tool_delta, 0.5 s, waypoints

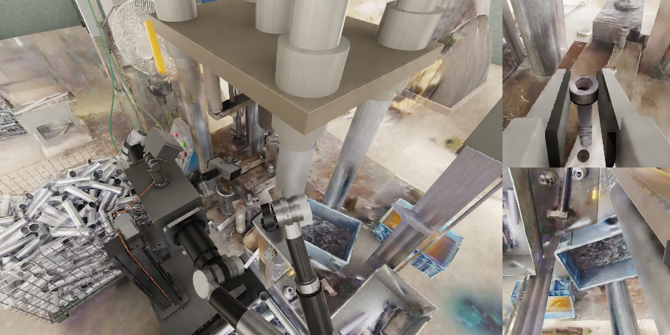R 97 691 311, 22 96 18, -62 -1 79, 82. L -73 941 929, 53 37 76, 82 -1 -57, 12. Camera 1238, 0 73 69, 100 0 0

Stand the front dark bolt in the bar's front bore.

R500500500500500500499 L474498510500499500488
